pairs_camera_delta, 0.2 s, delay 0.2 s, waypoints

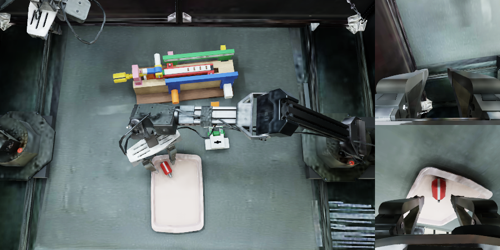R -67 119 953, 22 63 74, 87 -47 13, 41. L -331 -261 852, 4 16 99, -21 97 -15, 29. Camera 993, 1 -25 -97

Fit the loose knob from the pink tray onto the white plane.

R: position x=+3 y=+5 z=+15 rotation rx=-0.4 ry=+0.6 rz=-0.6 | L: position x=+0 y=+0 z=+0 rotation rx=+0.3 ry=-0.2 rz=-0.1 grip=+1
